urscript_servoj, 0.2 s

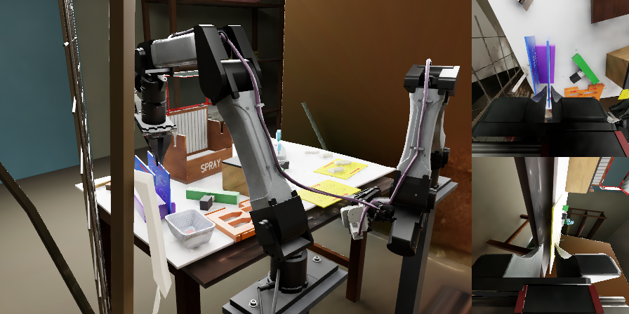R joints 103 129 54 -52 71 38, 104 -82 2, 97 3 -26, 26 1 97, 25. L joints -4 119 112 -68 4 12, 426 278 133, 25 -8 -96, -29 -96 0, 8. Camera -345 777 427, 68 -67 -31, -71 -71 -1
servoj([1.8014, 2.2452, 0.9470, -0.9089, 1.2400, 0.6605]) # right
rq_move(182) # right
servoj([-0.0676, 2.0791, 1.9472, -1.1822, 0.0614, 0.2177]) # left
rq_move(232) # left

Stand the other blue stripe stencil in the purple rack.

servoj([1.7875, 2.2377, 0.9359, -0.8882, 1.2441, 0.6420]) # right
rq_move(185) # right
rq_move(186) # left
